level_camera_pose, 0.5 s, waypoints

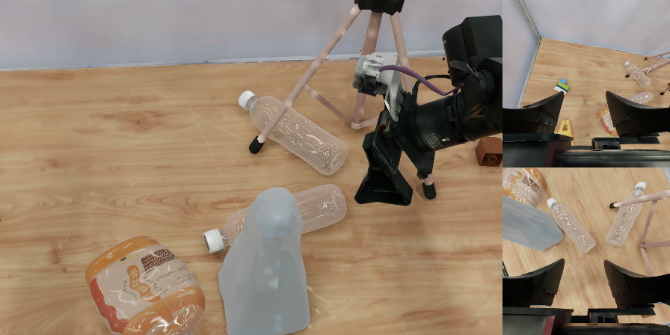R 157 573 491, -73 64 24, 32 2 95, 84. L -323 427 424, -3 36 93, 98 -17 10, 90. Camera 707, 0 76 65, 100 0 0
R539643373427564524532502595084 L419607356497536593598483510090

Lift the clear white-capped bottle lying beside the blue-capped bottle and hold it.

R529653375435576497483489598084
